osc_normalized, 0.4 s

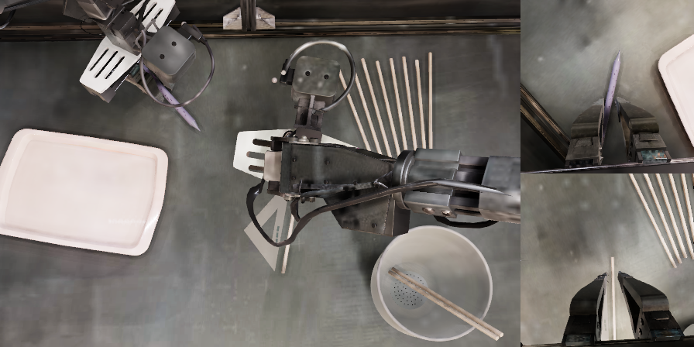R 211 -67 33, 34 -6 -94, -19 -98 0, 12. L 325 121 18, -21 -28 -94, -82 57 1, 15. Camera -7 -13 703, 29 0 -96, -1 -100 0

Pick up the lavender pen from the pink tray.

[0.002, 0.001, -0.059, 0.000, 0.000, 0.000, 0.62, -0.004, 0.004, -0.006, 0.000, 0.000, 0.000, 0.58]
